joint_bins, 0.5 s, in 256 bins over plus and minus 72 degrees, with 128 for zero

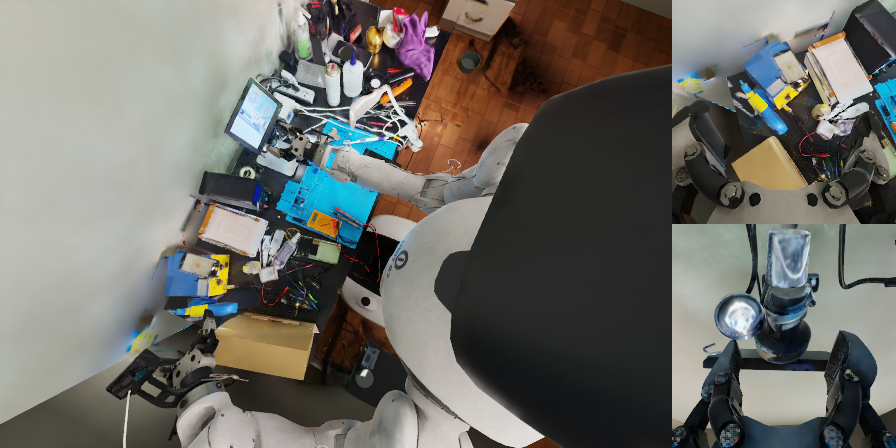R joints -80 -87 86 -82 92 1 11, 575 -204 180, 99 8 7, -8 100 -1, 85. L joints 81 -50 -111 -125 35 -4 -75, 458 345 351, 78 -22 -58, -28 -96 -1, 120. Camera 236 33 895, 5 -10 -99, -90 -44 0

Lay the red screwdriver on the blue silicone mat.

118 130 128 116 127 127 126 183 128 128 128 128 128 128 128 255
